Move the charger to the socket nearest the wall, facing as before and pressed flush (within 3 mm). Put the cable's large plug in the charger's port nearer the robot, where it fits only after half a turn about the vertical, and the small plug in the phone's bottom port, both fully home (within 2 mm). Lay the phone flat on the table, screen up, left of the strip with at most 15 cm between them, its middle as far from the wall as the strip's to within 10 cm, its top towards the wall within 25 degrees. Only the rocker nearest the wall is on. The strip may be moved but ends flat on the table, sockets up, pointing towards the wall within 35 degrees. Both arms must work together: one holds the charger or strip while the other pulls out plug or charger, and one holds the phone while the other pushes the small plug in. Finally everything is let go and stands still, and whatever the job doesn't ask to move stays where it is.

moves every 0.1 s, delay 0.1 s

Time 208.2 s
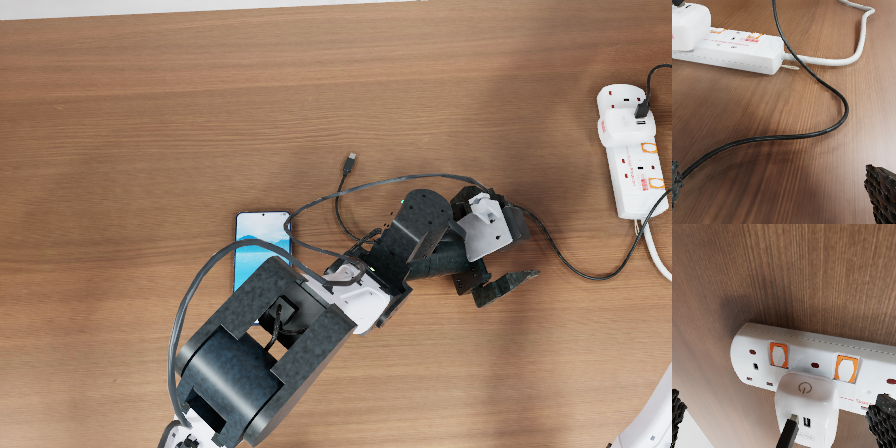C569 R624708375474593528499529404090 L563710325593532520522497402089

R489506505498502503500 L503497500
R492506504499501502500
R494506503
R495506503
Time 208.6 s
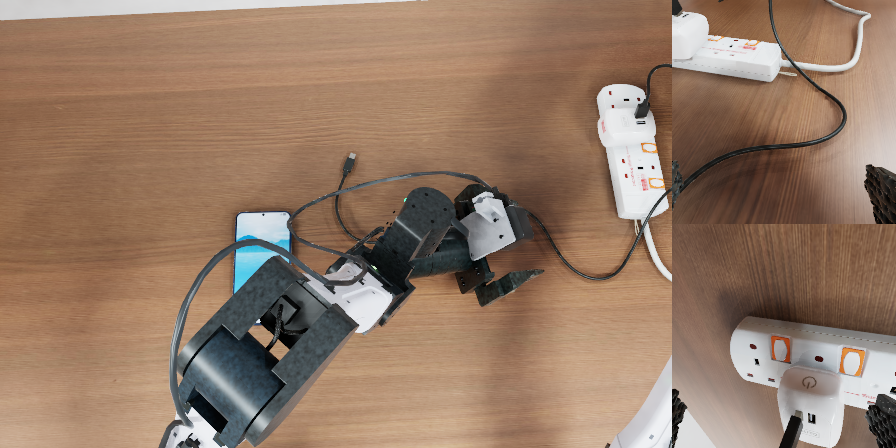C569 R622708376474593527498528404090 L564709325593531519521498402089

R495506502
R495506502
R495506502
R495506502
R495506502
R495506502
R495506502
R495506502
R495506502
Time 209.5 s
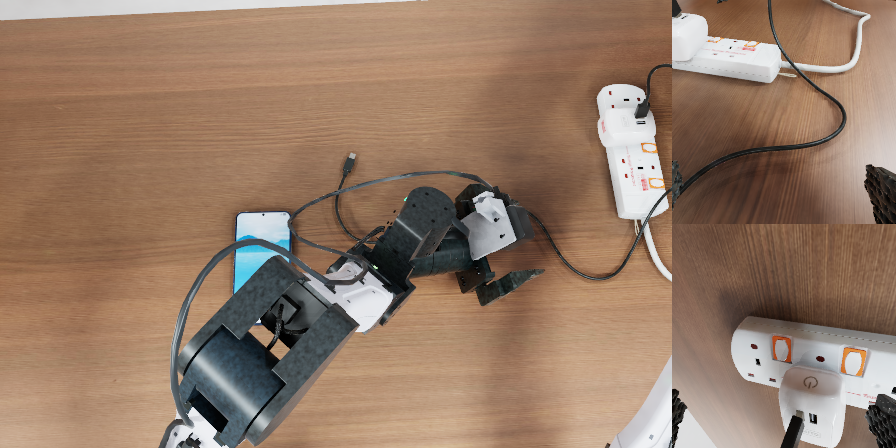C569 R622708376474593527498528404090 L564709325593531519520498402089

R495506502
R496506502
R496506502
R496506502
R496506502
R496506502
R496506502
R496506502
R496506502
R496506502
R496505502
R497504501
R497504501
R497504501
R494505502498500502476
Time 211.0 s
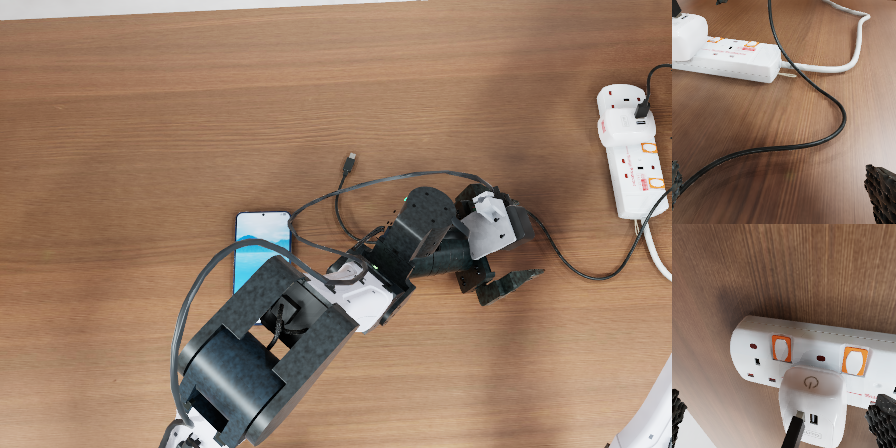C569 R622708376474593527498528404090 L564709325593531519520498402089

R491505502498500502477
R482506503497499501488
R475505504496498501500
R470508501494498500500
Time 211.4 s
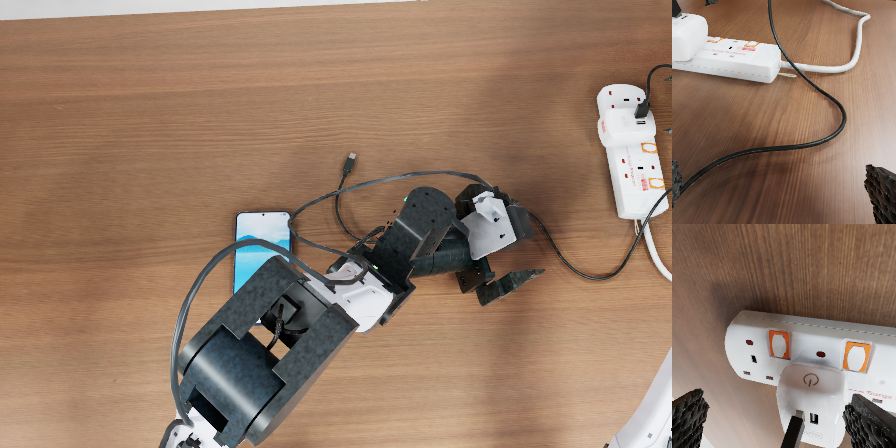C569 R619710376472593525498526403067 L564709325593531519520498402089

R473510499492498500500
R483510496493499500500
R492511496494500499500
R497512495494501498500
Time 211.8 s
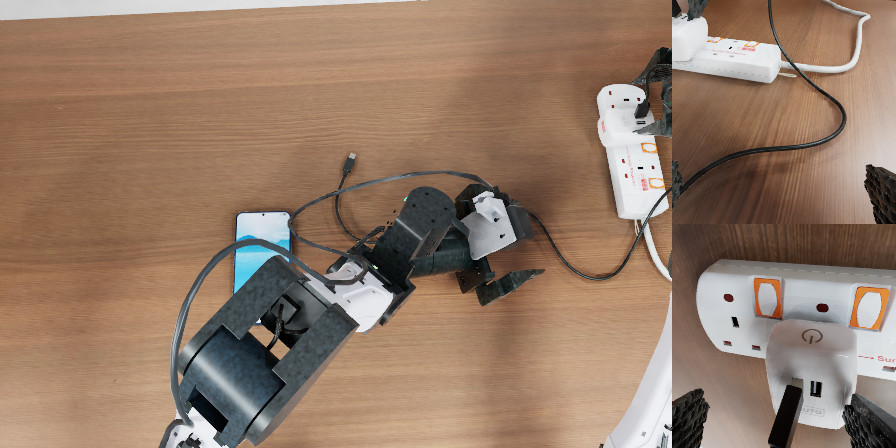C569 R609712376469593519502520402067 L564709325593531519520498402089

R497514493493500498500
R497512495495500498500
R498512496496500498500
R499513495495500499500
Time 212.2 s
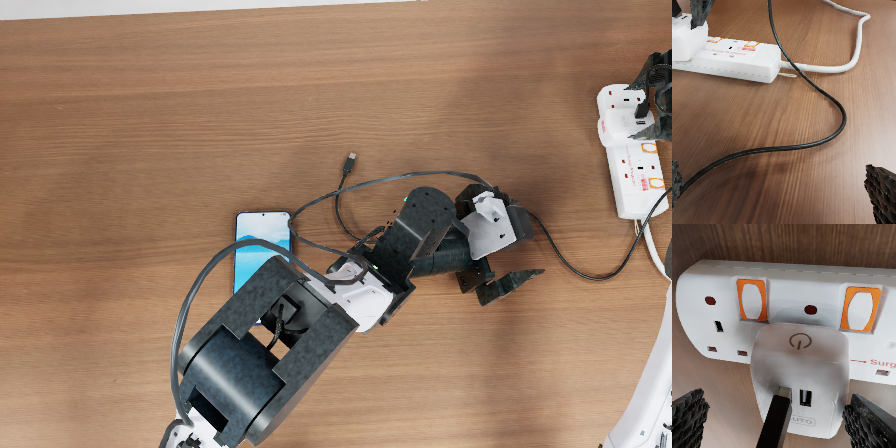C569 R608714375470594515502516401067 L564709325593531519520498402089

R499512495495500499500
R499512496496500499500
R500511498496499498500
R500510497496499499500
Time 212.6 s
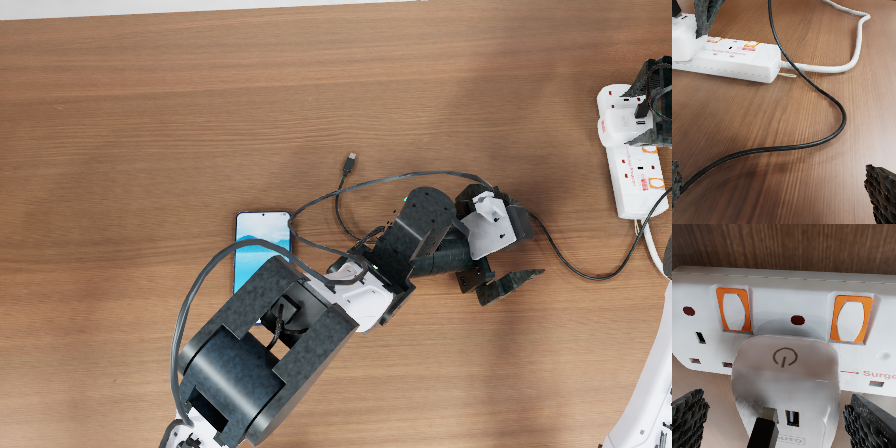C569 R608717374470595512503514401067 L564709325593531519520498402089

R501509498497499498500
R501505500
hold
hold
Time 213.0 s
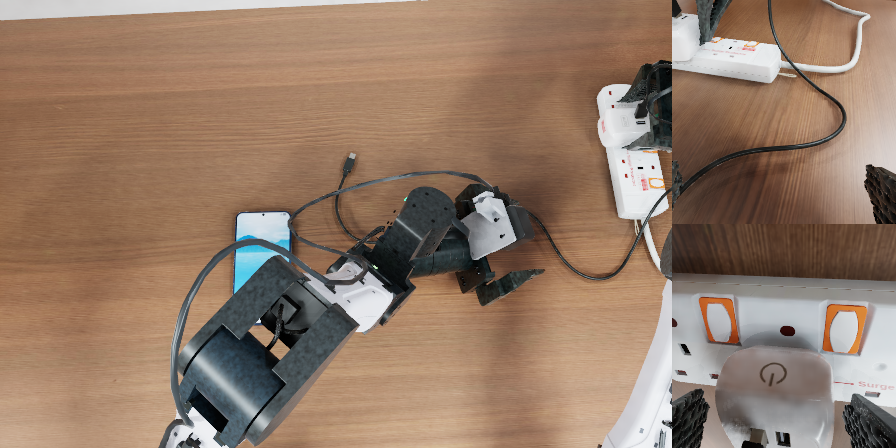C569 R607719373470595510503511401067 L564709325593531519520498402089

hold
hold
hold
hold
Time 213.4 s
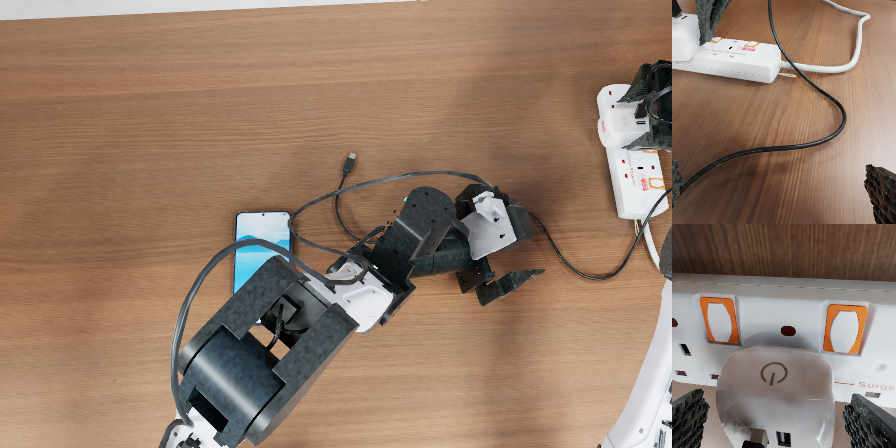C569 R607719373471595510503511401067 L564709325593531519520498402089

hold
hold
hold
hold
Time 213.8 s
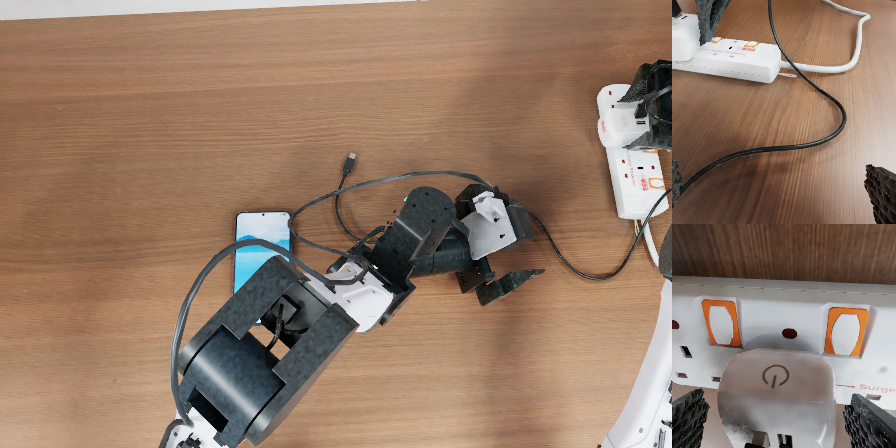C569 R608719374472596509503511401067 L564709325593531519520498402089

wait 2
R500500500500500501469
R500500500500500501469
R500500501501500500484
R501500501501500500486
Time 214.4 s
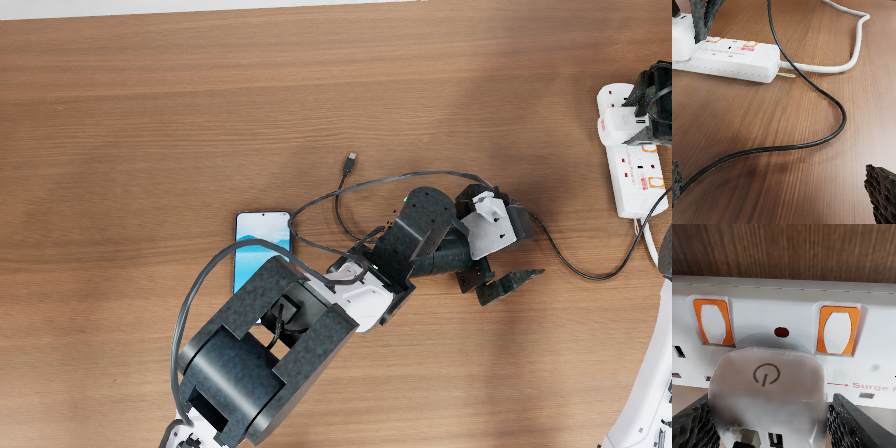C569 R608719373472596508503510401050 L564709325593531519520498402089

R500500500500500500486
R500500500500500501486
R499500497
R499500496
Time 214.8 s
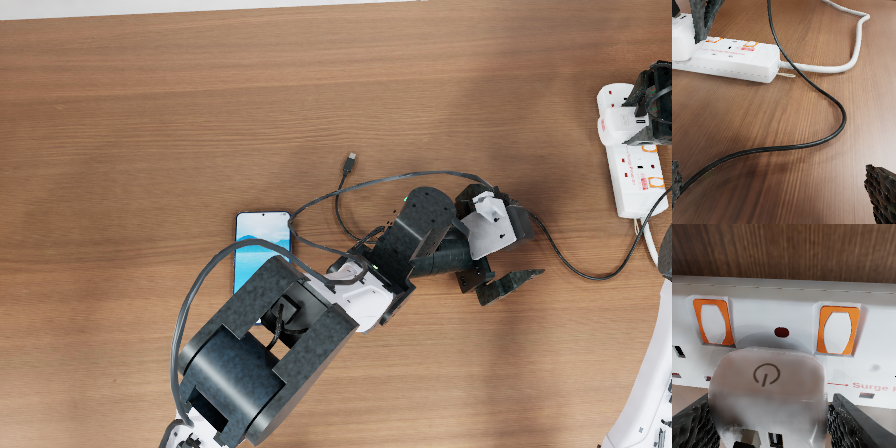C569 R608719373472596508503510401050 L564709325593531519520498402089

R497501486500498501490
R495501479499497501490
R492501467497495501490
R491501458496493501490
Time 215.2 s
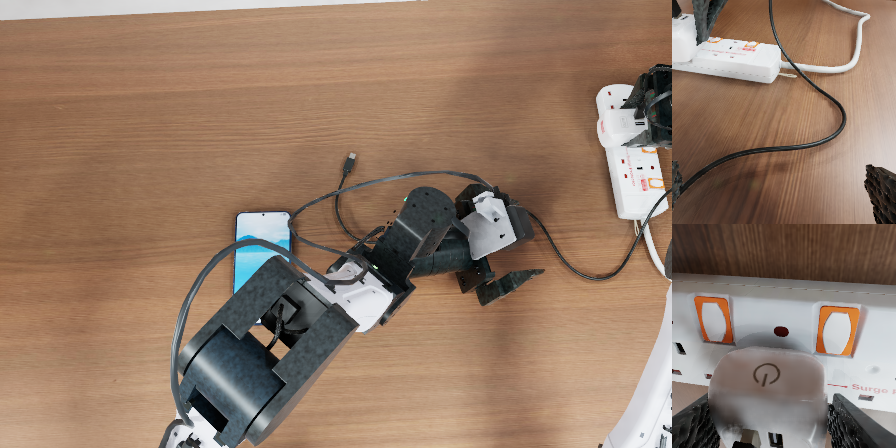C569 R607719372472595511505513401050 L564709325593531519520498402089

R491501453496493501490
R492501452496492500490
R492501450496492500490
R493501451496492500490
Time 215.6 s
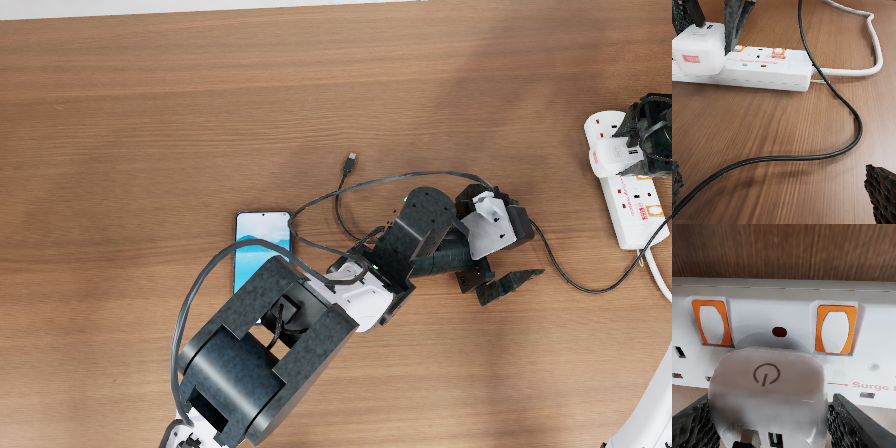C569 R602719360471595507514511402049 L564709325593531519520498402089

R497501462497495500490
R499500466497497500490
R500500467497498500490
R500500465496498500490
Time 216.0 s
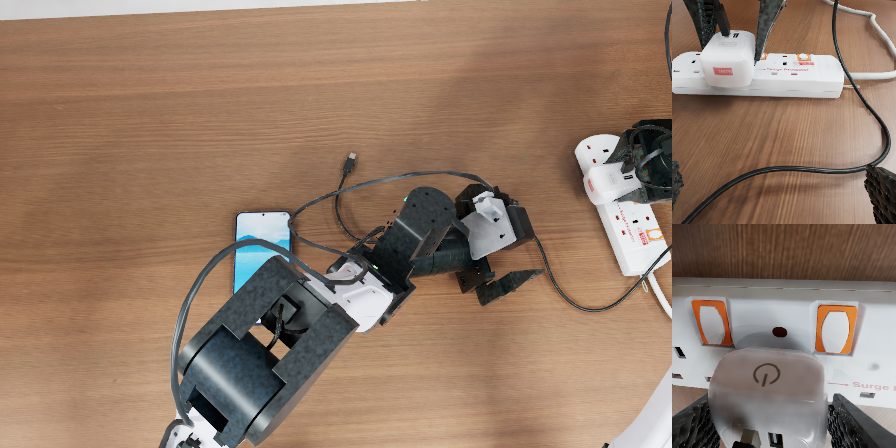C569 R599719351471595503522510403049 L564709325593531519520498402089

R502500470497500500490
R502500473497501499490
R502500475497501499490
R502500476496501499490
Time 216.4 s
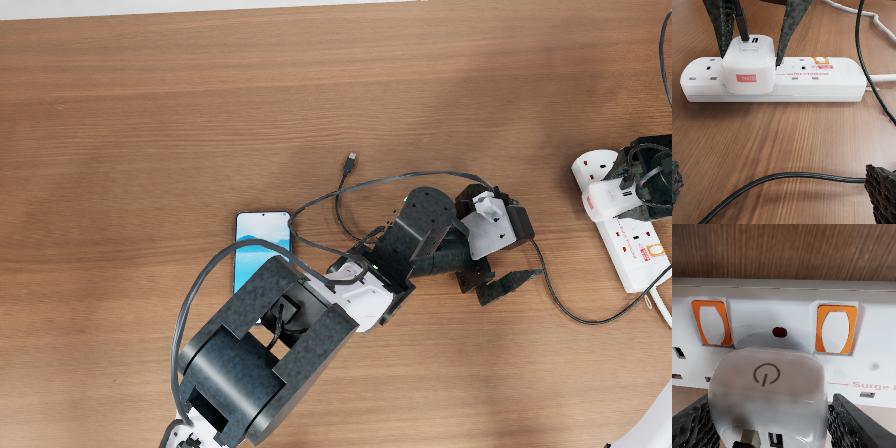C569 R598719346470595502526510404049 L564709325593531519520498402089

R503500477496501499490
R503500478497502499490
R503500477497502499490
R503500477496502499490
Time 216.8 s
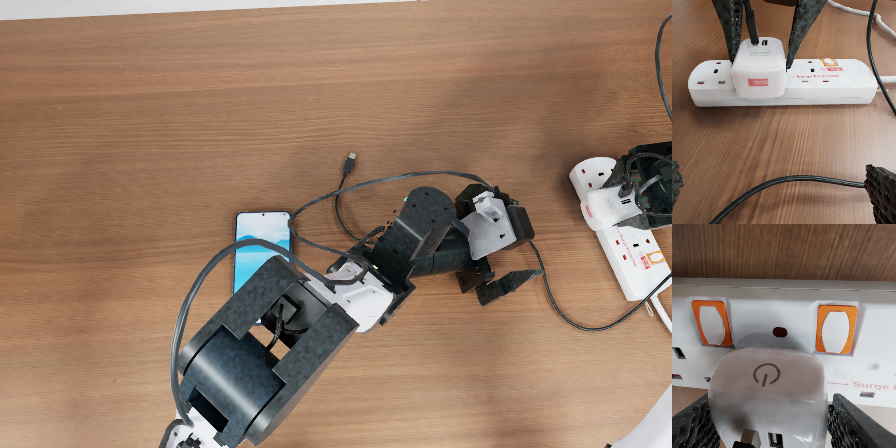C569 R597719343471596501528510405049 L564709325593531519520498402089

R504500480496503500490
R505500483497503500490
R505500483497503500490
R505500484497503500490
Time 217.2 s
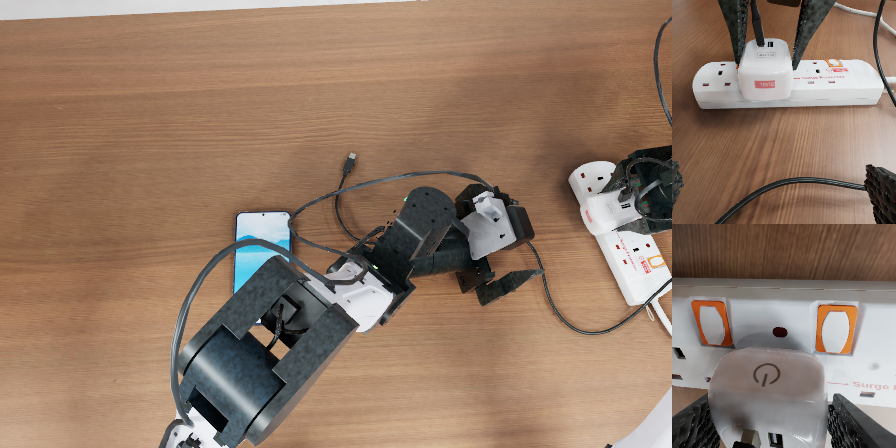C569 R597719342471596501529510405049 L564709325593531519520498402089

R505500484497504499490
R505500485497504499490
R505500485497504499490
R505500485496504500490
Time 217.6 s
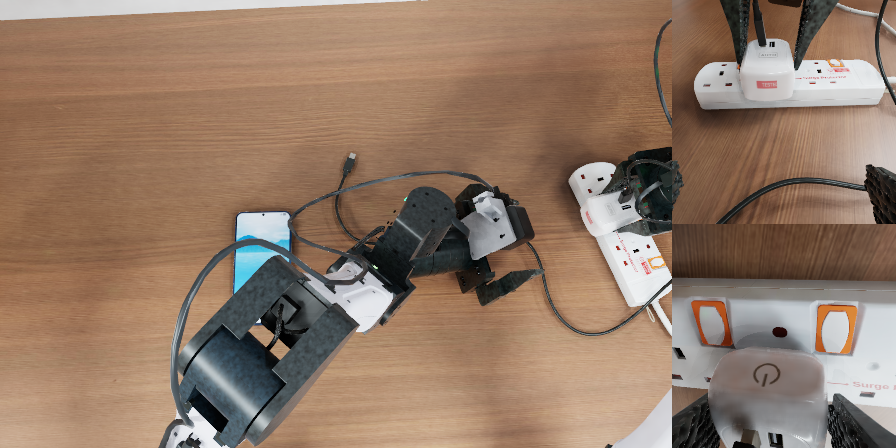C569 R597719342470596501529510405049 L564709325593531519520498402089

R505500485496504500490
R505500485497504499490
R505500485497504499490
R505500485497504500490
R505500485497504500490
R505500486497504499490
R505500486497504499490
R505500485496504500490
R505500485497504500490
R505500486497504499490
R505500486497504499490
R505500486497504500490
R505500485497504500490
R505500486497504499490
R505500486497504499490
R505500486497504500490
R505500486497504500490
R505500486497504499490 L505501501
R505500486497504499490 L509502503499499500500
R505500486497504500490 L521504507499498500500
R505500486497504500490 L531507509499497500500
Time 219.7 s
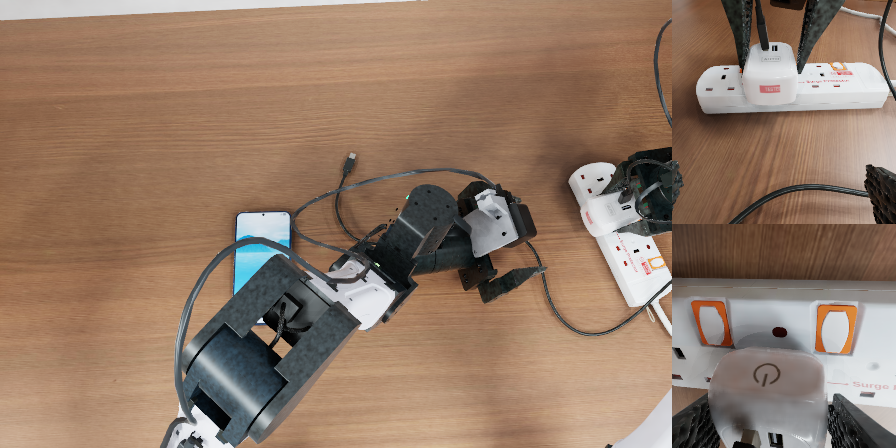C569 R597719341470596501529510405049 L566709327594530519520499402089

R505500486497504500490 L539509511498495500500
R505500486497504499490 L540510513497494500500
R505500486497504500490 L529508511497494500500
R504500488497503499490 L528507512498493500500
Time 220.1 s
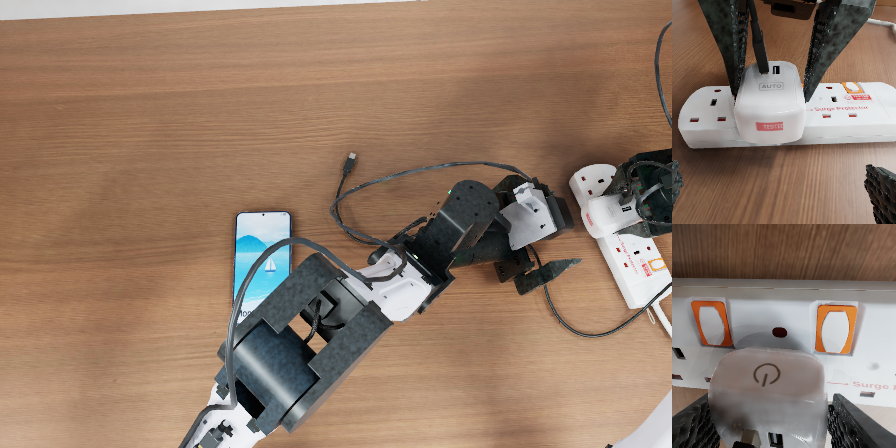C569 R597719341470595501529509405049 L578711330594529520521499402089

R504500489497503499490 L530508514498493501500
R504500489497503499490 L531508513498494501500
R504500489497503499490 L529509510498496500500
R504500489497503499490 L521510508498496500500
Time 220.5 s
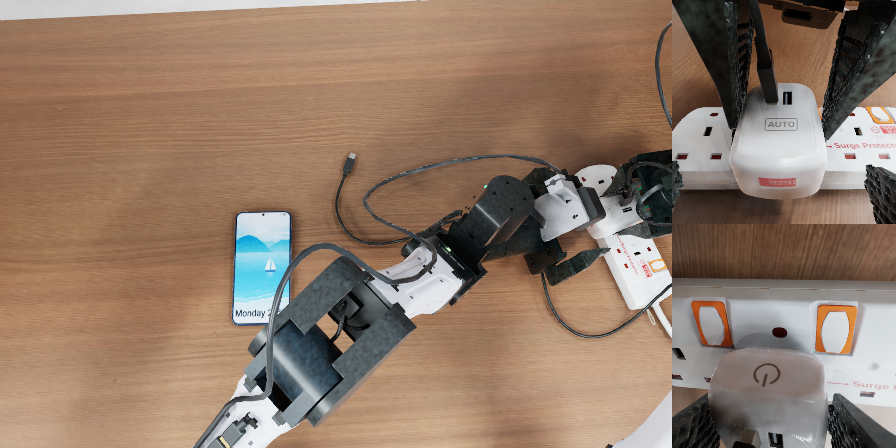C569 R597719341470595500529509405049 L588713334593529523525498403089

R504500489497503499490 L516511506498497501500
R504500491497503499490 L507520502496497503500
R503500494498503499490 L502526499496497504500
R502500496 L499523498496497504500
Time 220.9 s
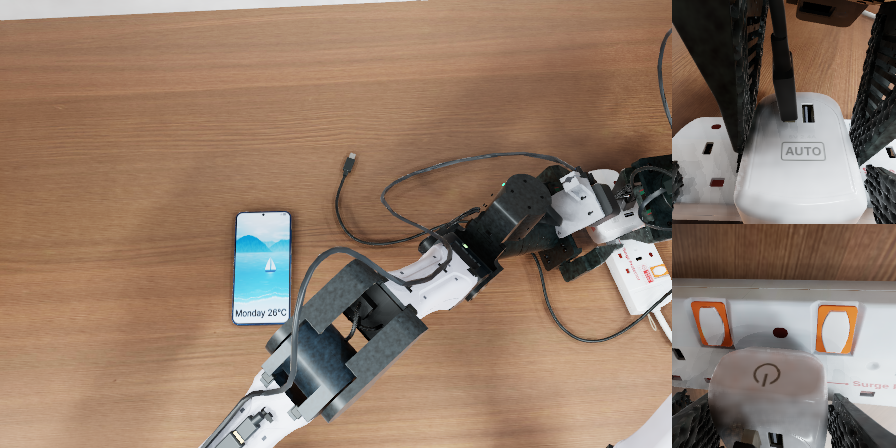C569 R598719339470595500528508404049 L593716336592529524526498403089

R502500497 L498527496496498505500
R502500497 L496533495495498506500
R502500498 L495537494494498507500
R502500498 L493541494494498508500
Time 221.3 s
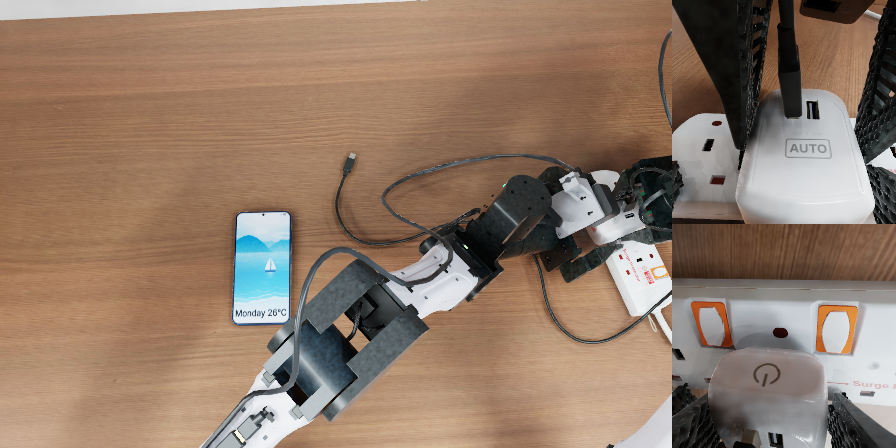C569 R598719338470595500528508404049 L593717336593529524526496404089

R502500498 L493543493494498509500
R502500498 L492545493494498509500
R502500498 L492548492494498509500
R502500498 L491551492494498510500
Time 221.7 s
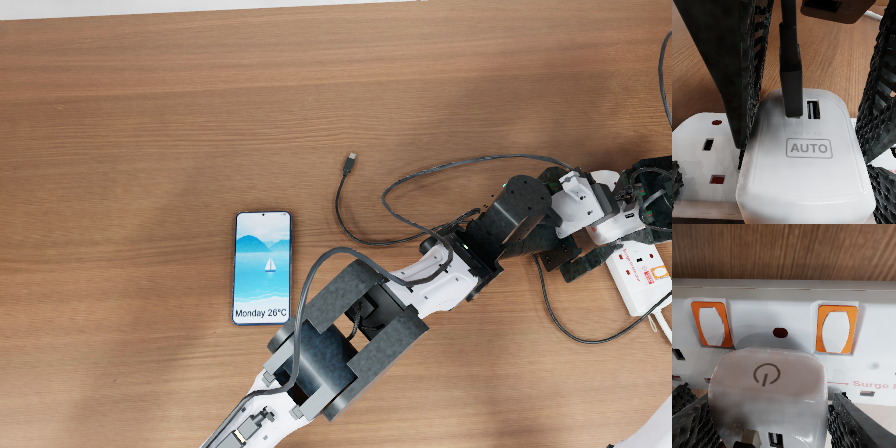C569 R598719338470595500528508404049 L593717336593529524526496404089

R502500498 L490554491493498511500
R502500498 L490555491493498511500
R502500498 L490554491494498511500
R501500498 L490554492494498511500
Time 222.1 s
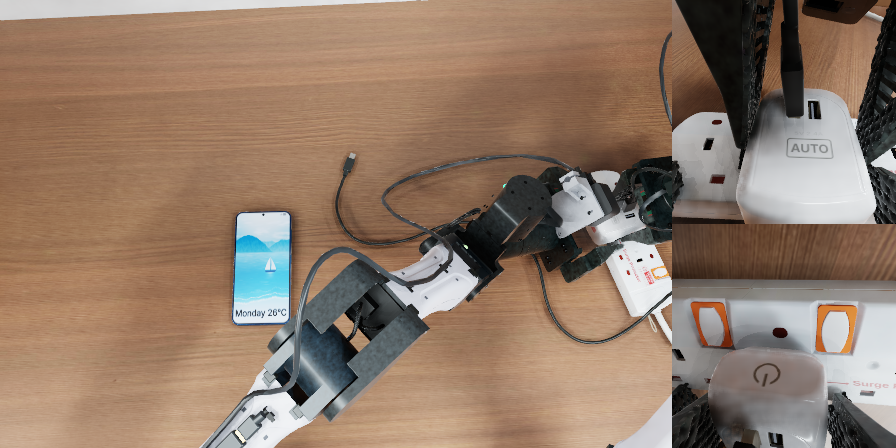C569 R598719338470596500527508404049 L593717336593529524526495404089

L489554492494498511500
L489554492494498511500
L489554492494498511500
L489554492494497511500
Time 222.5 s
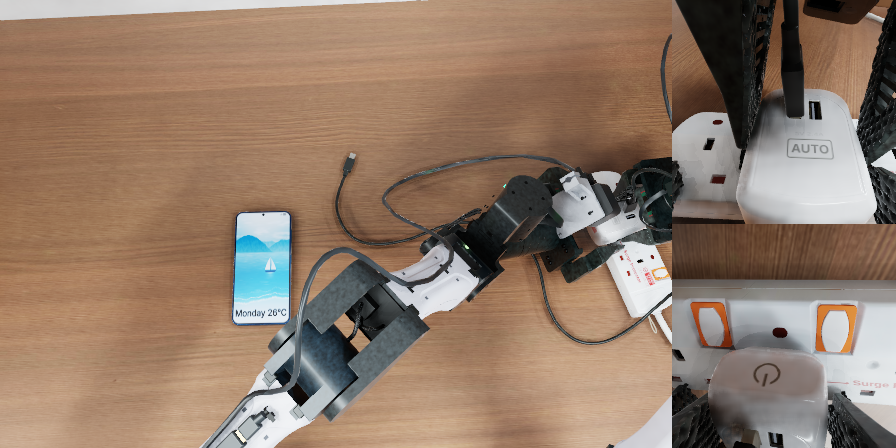C569 R598719338471596500526508404049 L593717336593529524526495404089

L489554492494497511500
L489554492494497511500
R498486506504498501490 L489554492494497511500
R496472513510495503490 L488555492494497511500
R494459520515495504490 L488555492493497511500
R491446528521494506490 L487555494494497512500
R491448530521497505490 L486556496494497512500
R489449532521499505490 L486555496495497512500
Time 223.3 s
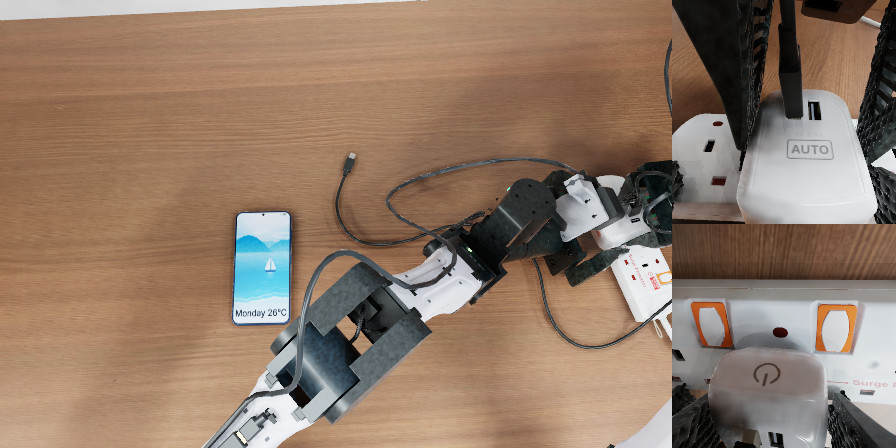C569 R599718336472596498526506404049 L594716334593528523525495403089

R488452531521499506490 L485558495494497512500
R487454531520499506490 L484560495494496513500
R487456530520498507490 L484561494494497513500
R486456530520498507490 L483562495493497514500
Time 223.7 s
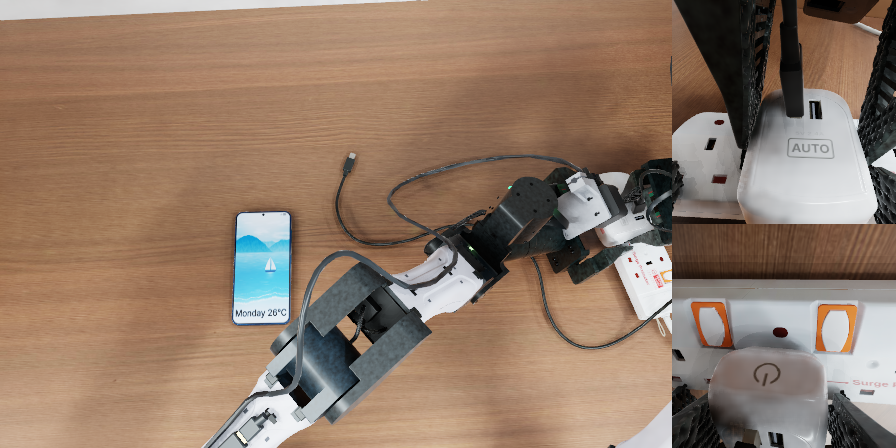C569 R600717337473596499525506403049 L595714335594527523525495403089

R486456530520497507490 L483562495493496514500
R486456530520497507490 L484562494494497513500
R486457530520497507490 L483563494494497514500
R486457530520497507490 L483563495493496514500
R486457530520494507490 L483563494493497514500
R486457530519490508490 L483563494493497514500
R486457530520493507490 L483563494494497514500
R486457531520497507490 L483563494494497514500
R485459530520498507490 L483565494494496514500
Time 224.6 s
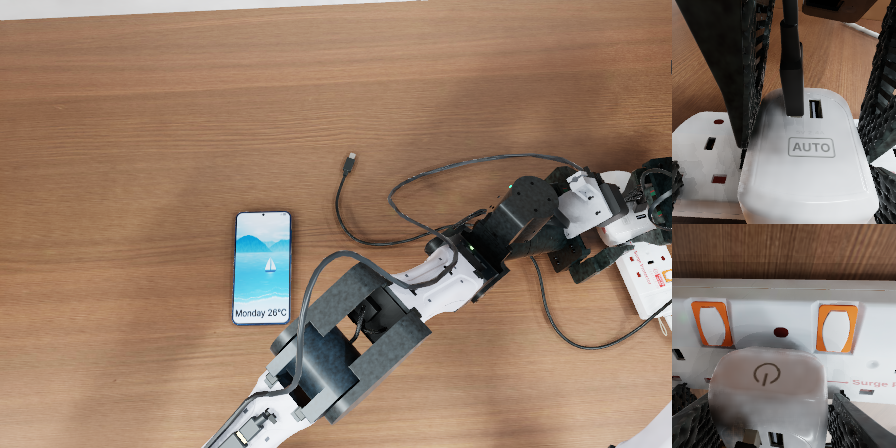C569 R600716337474596499526506404049 L595714335594526522525495403089

R485459530519498507490 L483565494494496514500
R485459529519494508490 L482565494493497514500
R485460529519490508490 L482565494493497514500
R485460529519493508490 L482565494493497514500
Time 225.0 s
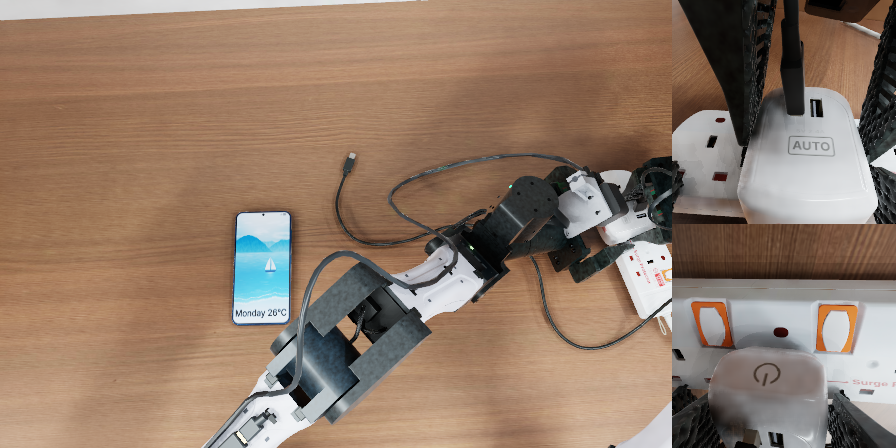C569 R600716337474597500525507403049 L595714335594526523525495403089

R485459530519496507490 L483565493493497514500
R485460530519496508490 L483565493493497514500
R485460529519496508490 L483565493493497514500
R485460529519496508490 L483565494493497514500
R485460529519496508490 L483565494493497514500
R485460529519496508490 L483565493493497514500
R485460529519496508490 L483565493493497514500
R485461529519496508490 L483565493493497514500
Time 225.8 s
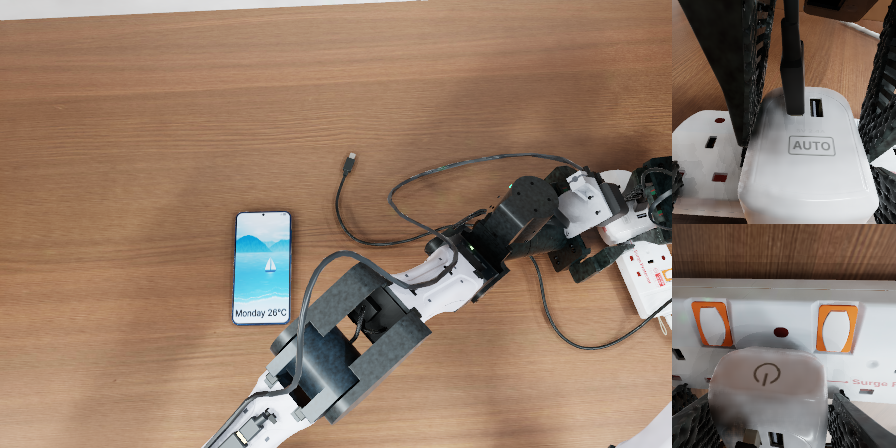C569 R601716337474597500526507404049 L595713335594526523525495403089

R485463528518496508490 L482567493493497515500
R485469524516496509490 L481573491491497516500
R485474522514496509490 L480577490490497517500
R485475522514496509490 L480578489489498517500
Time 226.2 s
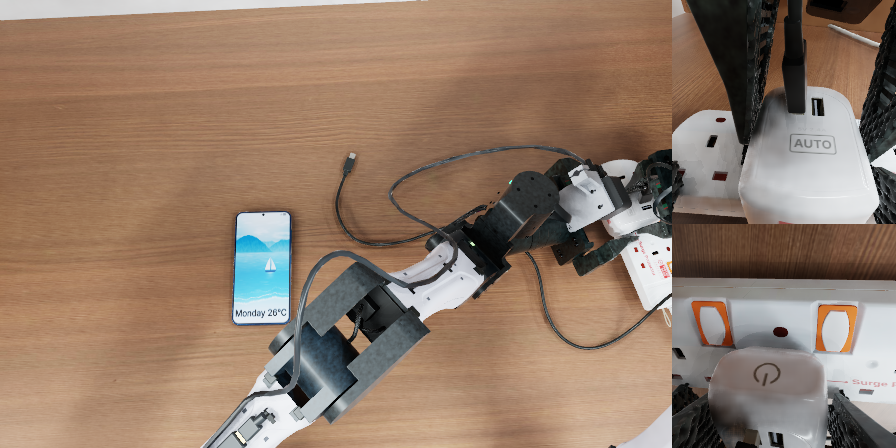C569 R601712339475597504526511404049 L595710337594523525526498403089

R485475522514496509490 L480578489489498517500
R485472522513493509490 L480578489490498517500
R484469521513491509490 L480578489490498517500
R485470522514495509490 L480580488489498517500
R485475521513499509490 L480585488489498518500
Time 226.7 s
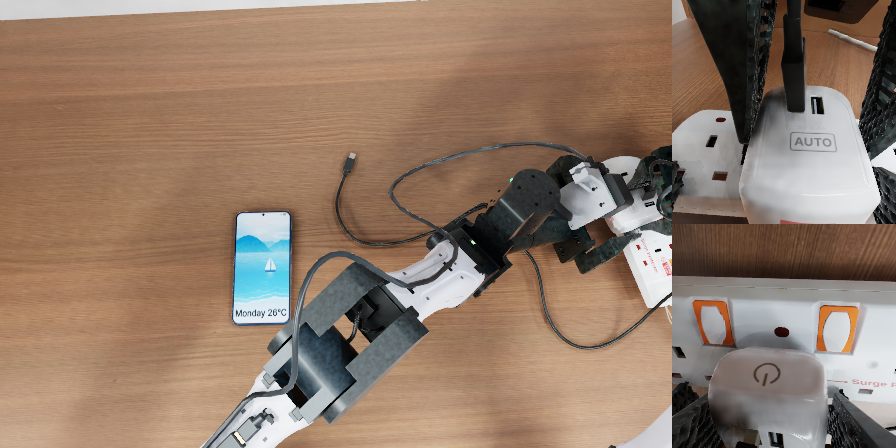C569 R601710339475597504527511404049 L596708337594522525526499404089

R484477520513500509490 L479587487488498518500
R484477519513499509490 L480587487488498518500
R484477518512496510490 L480587487488498518500
R484477517512492510490 L480587487488498518500
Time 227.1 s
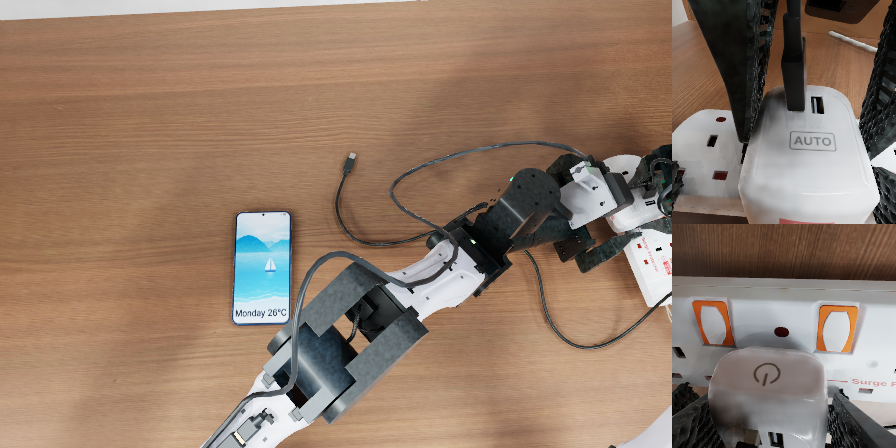C569 R601710339475597504527511404049 L596708337594521525526499404089

R484477519513495509490 L479588487488498518500
R484478520513498509490 L480587487488498518500
R484478519513498509490 L479588487488498518500
R484478518512498510490 L479588487488498518500
R484479518512498510490 L479588487488498518500
R484479518512497510490 L479588487488498518500
R483479518512497510490 L479588487488498518500
R483479518512497510490 L479588487488498518500
R483479519512497509490 L479588487488498518500
R484479519512497509490 L479588487488498518500
R484476518512495510490 L479588487488498518500
R484473518512492510490 L479588487488498518500
R485472520513496509490 L479588487488498518500
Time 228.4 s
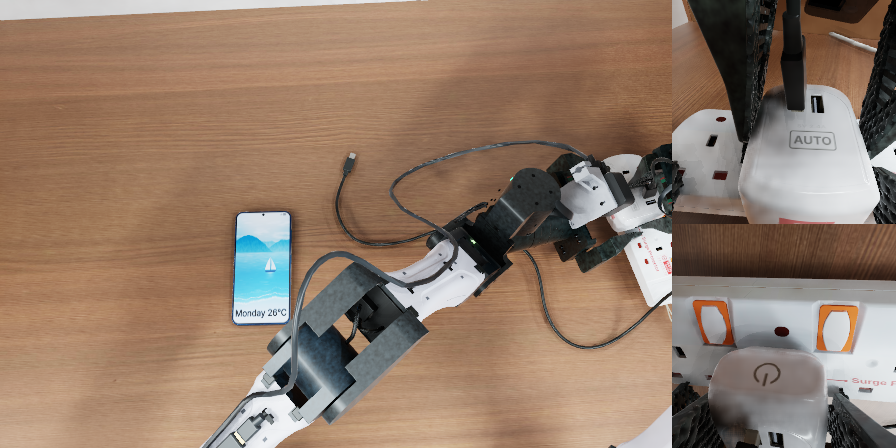C569 R601709340475597504527511404049 L596707337594521526526499404089

R484473520513499509490 L479590486487498519500
R484476519513499509490 L479593486487498519500
R484476518513499509490 L479593486487498519500
R484476517512496510490 L479593486487498519500
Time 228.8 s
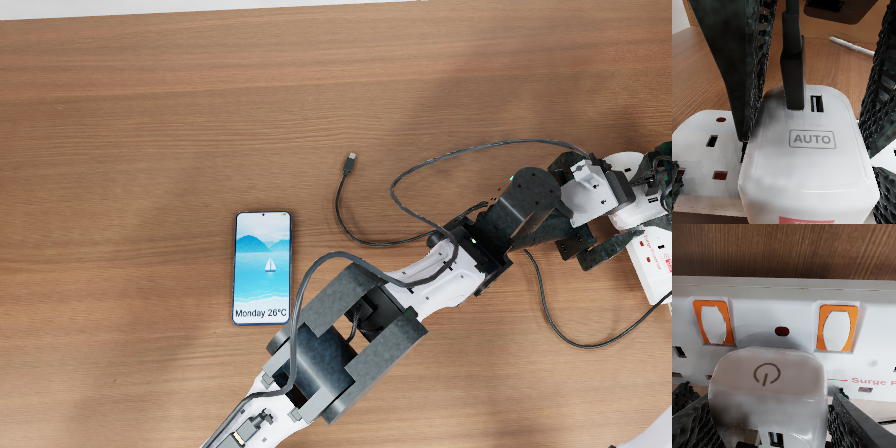C569 R601708340475597504527511404049 L596706337594520526526499404089

R483476517512492510490 L479593486487498519500
R484476519513495509490 L479593486487498519500
R484477519513498509490 L479593486487498519500
R484477519513498509490 L479594486487498520500
R483478518512498510490 L479594486487498520500
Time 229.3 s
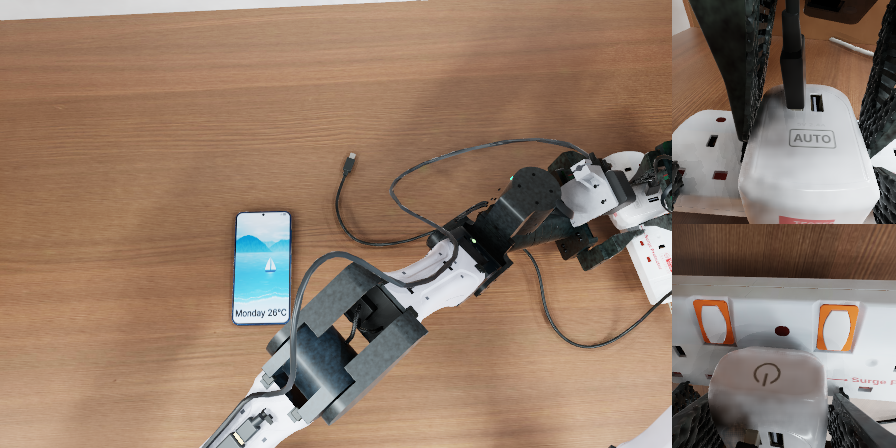C569 R601708340475597504527511404049 L596706337595520526527499404089

R483478517512498510490 L479594486487498519500
R484478518512498510490 L479594486487498519500
R484479517512498509490 L479591486488498518500
R488498511505497507490 L486551491494498511500
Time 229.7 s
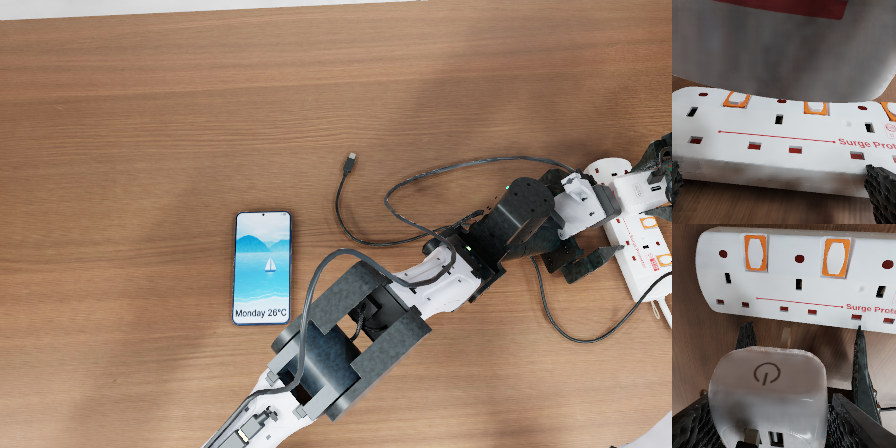C569 R599699343473595514526521406049 L593721336592531525527496404089

R490518504498496507490 L489532494494498507500
R492524503496496506490 L489532494493498507500
R493524503496496505490 L489532494493498507500
R494524503496496505490 L489532494493498507500
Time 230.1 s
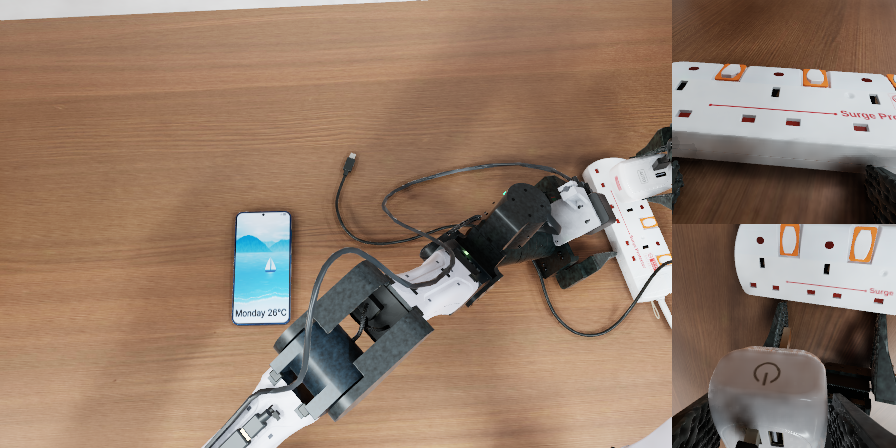C569 R599695344471594518525526407049 L593723335591533525527497404089

R494524503496496505490 L490532494493498507500
R494524503496496505490 L490532494493498507500
R494525503496496505490 L490530494494498506500
R494524503496496505490 L490530494494498506500
R495524502496496505490 L490530494494498506500
R495525502496496504490 L490531494493498507500
R495525502496496504490 L490531494493498507500
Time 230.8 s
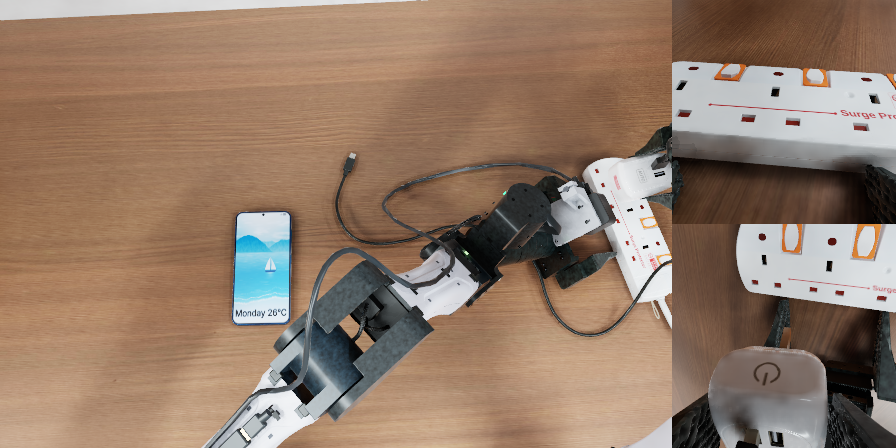C569 R598695344470594519525526407049 L593723335591533525527497404089

R496525502496497504490 L490530495494498506500
R496525502496497504490 L490530495494498506500
R496525502496496504490 L490530495493498506500
R496525501495496504490 L490530494493498506500
R496525501495496504490 L490530494493498506500
R496525502495497504490 L490530494493498506500
R496525502495497504490 L490530494493498506500
R496525502495496504490 L490530494493498506500
R497526504495497503490 L490515496496500504500
R497527506494497503490 L490499498498502502500
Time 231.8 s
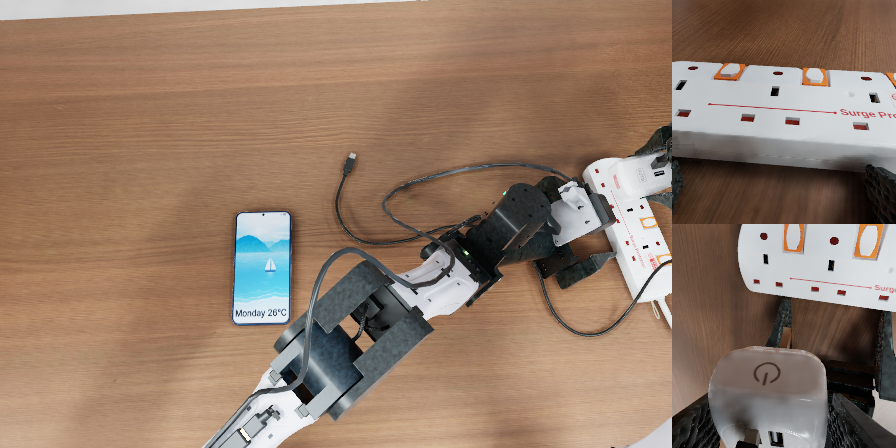C569 R598695344470594519525527407049 L593723335591533524527497404089

R497526506494497503490 L491498497498502502500
R498529512492497503490 L491484499499504500500
R499531516490498502490 L492469502502505497500
R499532515490498502490 L493467503502505497500
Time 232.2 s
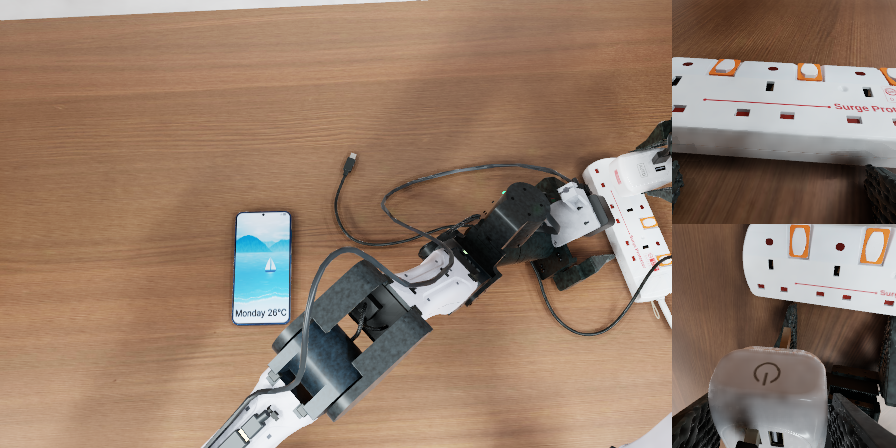C569 R599695347470594518525526407049 L592723334591534522525496403089

R499534517489498501490 L494466507503503496500
R501534520488499500490 L496465509504502496500
R502537524487499499490 L495462518504502496500
R502539523487499499490 L494459525504502496500
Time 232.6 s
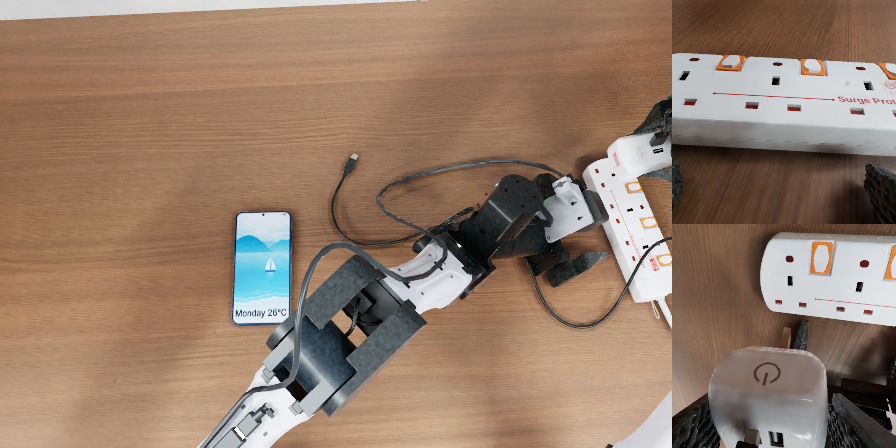C569 R600697353470595513524521405049 L590723335591536519523495403089

R501537515489499499490 L496456525505501495500
R500536511490499499490 L499458527506501494500
R498535507491498500490 L502465522505501495500
R498535506491498500490 L504470518505502495500
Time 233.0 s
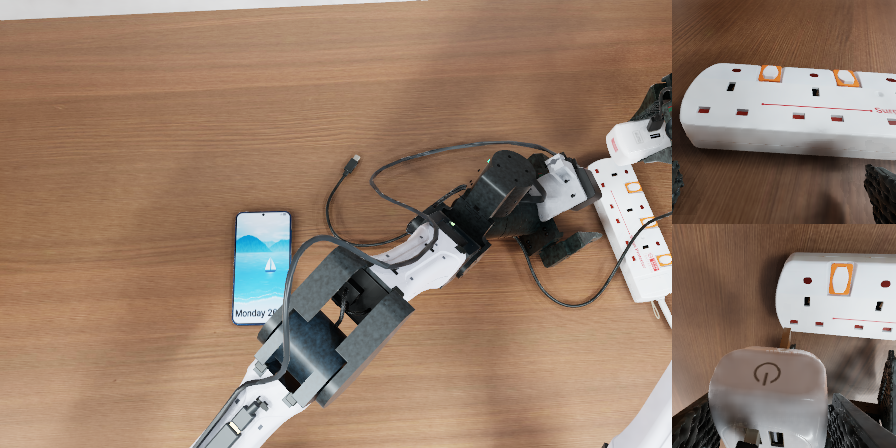C569 R601699359472596508523515404049 L588719342591535520523494403089

R496537502491498501490 L502483515504502496500
R495536499492497501490 L501495513503501498500
R494535498493497501490 L500501512
R494536496492497501490 L500500512
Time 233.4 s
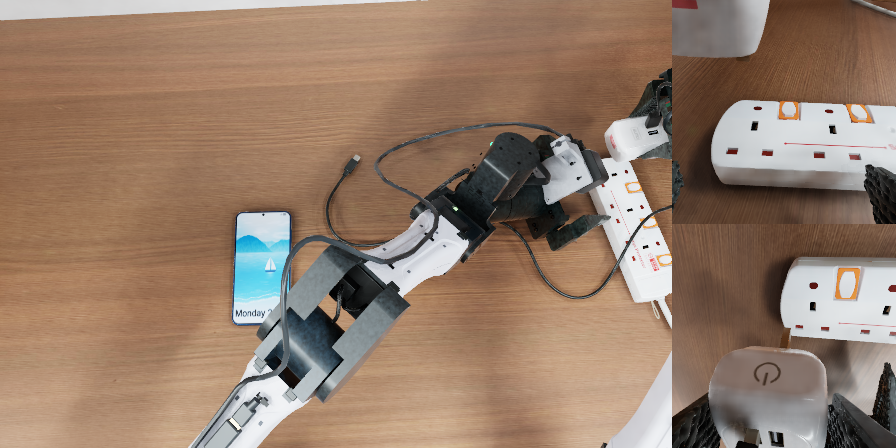C569 R601701360472596507522514403049 L589715345592533520522496403089

R493538495492497501490 L501495512502501498500
R492539494492497501490 L501492512503501498500
R492538493492497502490 L500491510503501498500
R492534493493497502490 L499491508503501498500
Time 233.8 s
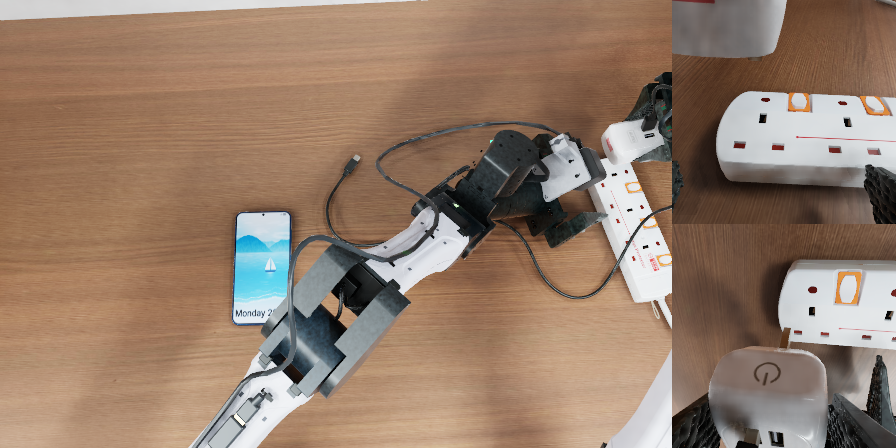C569 R601703359472596506522513403049 L590717347592533520522496403089

R494530494494497501490 L499491506502501498500
R494527495494497501490 L499491506502501498500
R494525495494497501490 L499490506502501498500
R494524496494497501490 L499490507502501498500
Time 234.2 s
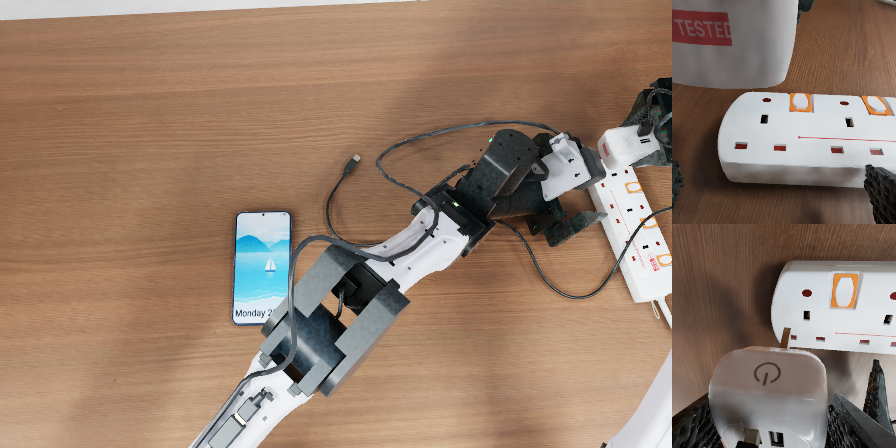C569 R600705359472596505522512403049 L590717347592533519522496403089

R494524496494497501490 L499490507502501498500
R494524496495497501490 L499491507502500498500
R495524496495497501490 L499491506502500498500
R494524496494497501490 L499491506502500498500
